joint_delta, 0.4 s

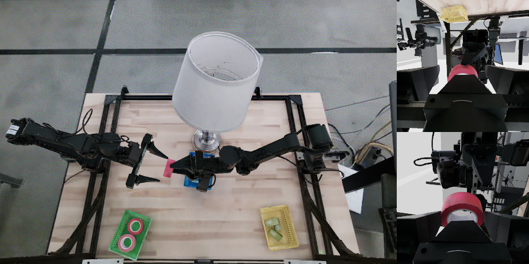R joints 9 112 65 55 3 -95, -81 100 283, -11 98 15, 5 15 -99, 58. L joints -11 47 29 4 4 2, -75 146 257, -25 -94 -23, 96 -26 0, 78. Camera -311 9 1052, 42 1 -91, 1 -100 -1

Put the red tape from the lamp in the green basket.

R500500500500500500459 L494553556498491493501
